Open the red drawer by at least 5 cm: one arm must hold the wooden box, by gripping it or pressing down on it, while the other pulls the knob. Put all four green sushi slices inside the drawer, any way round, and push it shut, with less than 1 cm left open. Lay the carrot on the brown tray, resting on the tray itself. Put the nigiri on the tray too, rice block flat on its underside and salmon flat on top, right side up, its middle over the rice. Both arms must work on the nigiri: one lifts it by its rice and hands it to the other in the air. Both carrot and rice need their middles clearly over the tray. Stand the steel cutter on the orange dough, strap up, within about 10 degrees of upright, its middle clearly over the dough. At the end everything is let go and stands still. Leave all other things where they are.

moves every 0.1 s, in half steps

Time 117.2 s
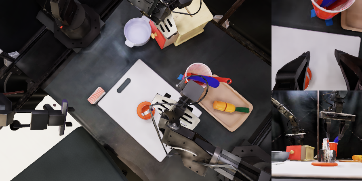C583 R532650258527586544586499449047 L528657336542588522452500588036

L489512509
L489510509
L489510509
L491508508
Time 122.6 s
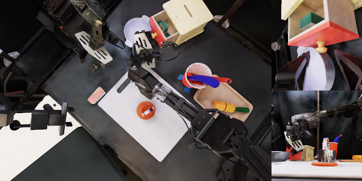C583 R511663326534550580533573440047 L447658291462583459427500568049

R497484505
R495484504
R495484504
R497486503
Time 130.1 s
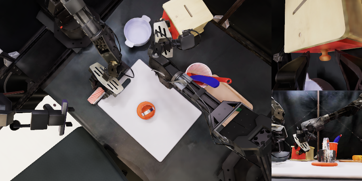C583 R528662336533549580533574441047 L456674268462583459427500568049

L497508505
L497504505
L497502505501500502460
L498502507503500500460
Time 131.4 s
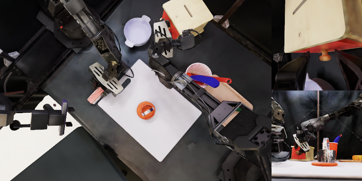C583 R528662336534549580533574441047 L455675268461583459427500568035

R478454474
R464432438492484488500 L501472504
R452416406485466476500 L505444509
R452430385478448463500 L515420532499488498490
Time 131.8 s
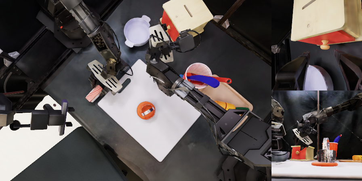C583 R524653326530551581548565441047 L455670270461583461427498568035

R460452381475440456500 L529410554497476497490
R469466386476436455500 L539426583497466497490
R473470391479434455500 L543444598499460498490
R474472392483432454505 L546458604499456498490
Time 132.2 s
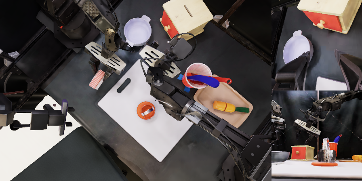C583 R518647308513557581584538460048 L461658285471583453414499552035

R475474389486432454505 L549462604500454500490
R472476383490430453500 L565462589498452501490
R472474381494430454500 L580460576498452501490
R472478386498442464500 L601460542500452500490
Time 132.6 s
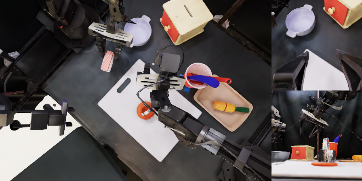C583 R514642289496560580600509498051 L471653301485583447403498525035

R473482391499456472500 L618458513500452497490
R476490428500474484500 L627458490499456496490
R480496462499490493500 L630460482497458497490
R492504488 L620464479497466497490
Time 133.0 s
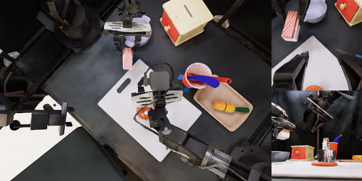C583 R509639279489560579599500514051 L488648301497584446400498501035

R499504496 L610466480497470497490
R497506497 L589470483499480496490
R497508497 L575474485499488496490
R496506495 L549480489499496496490
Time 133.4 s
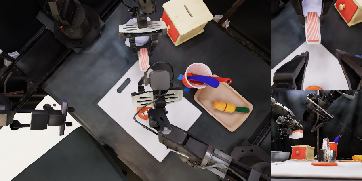C583 R509639279489560579599500513051 L502645299505584446401498487035

R499508496 L529484491
R497508497 L517486493
R497506497 L513488494
R497502497 L513488494
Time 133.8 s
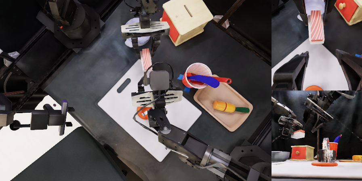C583 R509640279490560579599500513051 L504644298506584446401498486035

L513488494
L509490495
L505494496
L502496496
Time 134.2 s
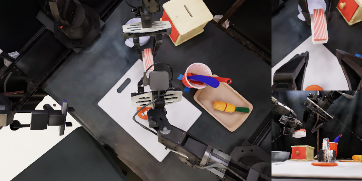C583 R509640278490560579599499513051 L506643298507584446401499486035

hold
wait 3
R498500513
R495502528
R496500541
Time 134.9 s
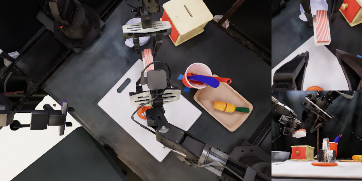C583 R507640280489560579599499515051 L506643298507584446401499486035

R500500548
R501498547
R500500543
R502500530
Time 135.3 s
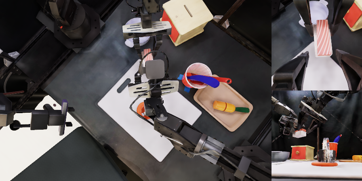C583 R507640286489561579599499514051 L506643298507584446401499486035

R503498519
R505498512
R504498507
R505498509
R508498509
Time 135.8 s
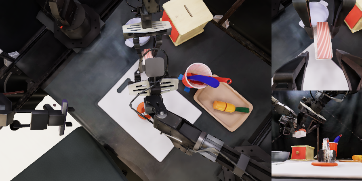C583 R506640287489561579599499514051 L506643298507584446401499486035

R505498506500502500460
R504498505500502500460
R501500502500502500462
R500498500501500502467
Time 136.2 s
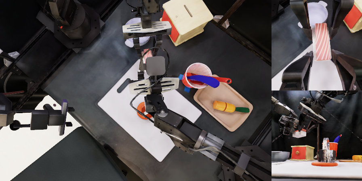C583 R507640288490561579599499514035 L506643298507584446401499486035

R500498500500500500467
R500500500500500500467
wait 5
R500500500500500500514
R500498500500500500514
R500500500500500500512
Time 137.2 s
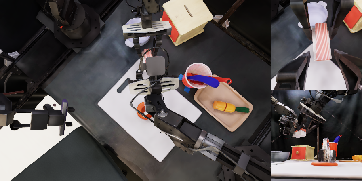C583 R507640288490561579599499514046 L506643298507584446401499486035

hold
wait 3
R500506506
R499512511
R500520516
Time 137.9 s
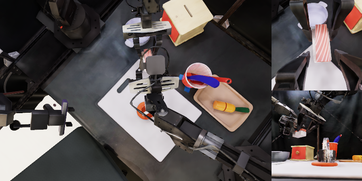C583 R507640289490560579599499514047 L506643298507584446401499486035

R500524516
R498518510
R497510505
R498506501
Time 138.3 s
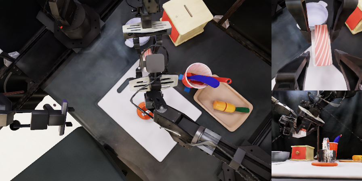C583 R507642291490560579599499514047 L506643298507584446401499486035

R497504500
R500506500500500500460
R499506498500500500460
R499506498500500500466
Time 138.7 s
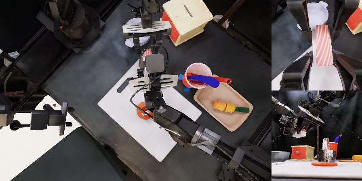C583 R507642291490560579599499514035 L506643298507584446401499486035

R500504500500500500467
R502504499500500500467
R502504499
R502504499
R502504499
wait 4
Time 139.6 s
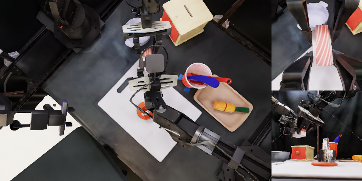C583 R507642291489560579599499514035 L506643298507584446401499486035

L500500500500500500519
L502498499499500498519
L500500500500500500516
hold
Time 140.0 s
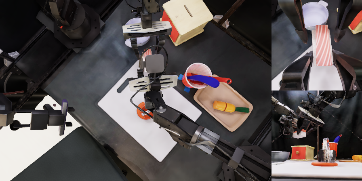C583 R507643291490560579599499514035 L506643297507583445401499486052

hold
hold
hold
R510494472 L496494522
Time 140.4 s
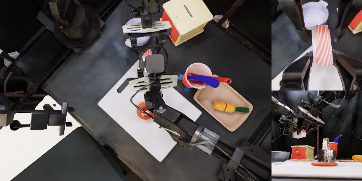C583 R507644290490561579599499513035 L506643298507584446401499486052

R522488446 L493484543
R553460433 L484460564
R575438431 L474444573
R598428445 L468428557
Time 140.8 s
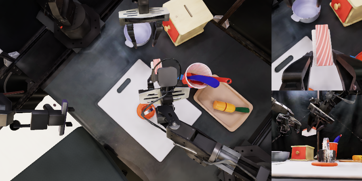C583 R517639280490561579599499514035 L502636307506584446401499486052

R605426456 L473422542
R609430460 L477428528
R615436461 L482436521
R612448452500482500490 L491460514
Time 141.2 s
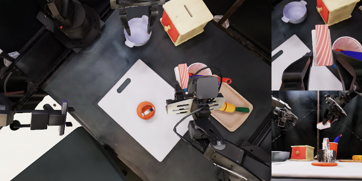C583 R536627272488560579599499516035 L498625311506584445401499487052

R608460445499462498490 L499480508
R589480446498452501490 L502494506
R568494451498452504490 L504496505
R548502455498456504490 L503496503
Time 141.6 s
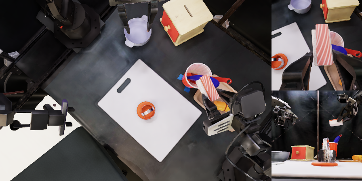C583 R550622263469560574591497541035 L498623312507584445401499487052

R541502459497460505490
R532506464494464505490
R529506469494468508490
R526506469492468509490
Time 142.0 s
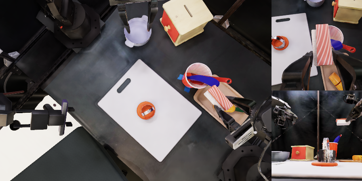C583 R558621256452560564577493564035 L498623312507584445401499486052

R528508468491468511490
R532508461489460509490
R538506456489454509490
R548514458489444509490
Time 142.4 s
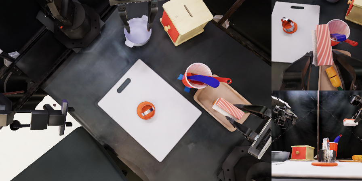C583 R566623248436562545553493585035 L498623312507584445401499486052

R554520461489436509490
R550536491489432509490
R543546516491430511490
R530556543492428509490
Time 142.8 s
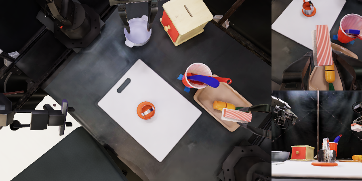C583 R575629246424563517518495598035 L498623312507584445401499486052

R523560557494430508490
R520568568494430505490
R515572569495428504490
R513582576495438504490
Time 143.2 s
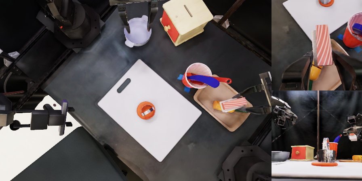C583 R580643258425562477470498595035 L498623312507584445401499486052

R515590580497450503490
R510600566497472503490
R504606553498488504490
R496600532
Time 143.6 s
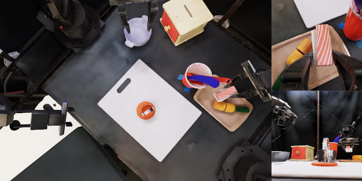C583 R582661268430561464454500589035 L498623312507584445401499486052

R490590516
R486568505
R485550498
R486526496
